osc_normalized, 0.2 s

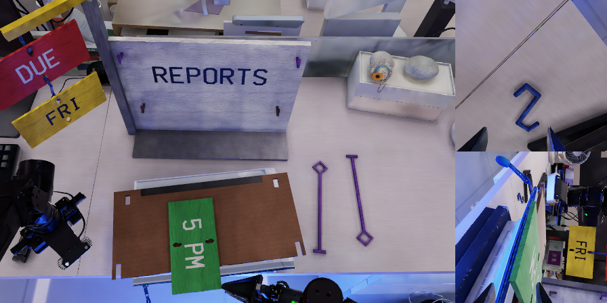R 141 -45 128, 37 90 -24, 10 22 97, 28. L 312 313 63, 10 7 -99, -65 76 -2, 43. Camera 6 -6 899, 49 -7 -87, -10 -99 3

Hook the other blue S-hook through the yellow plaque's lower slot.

[0.000, 0.000, 0.000, 0.000, 0.000, 0.000, 0.37, -0.003, 0.005, 0.003, 0.004, -0.002, 0.005, 0.01]
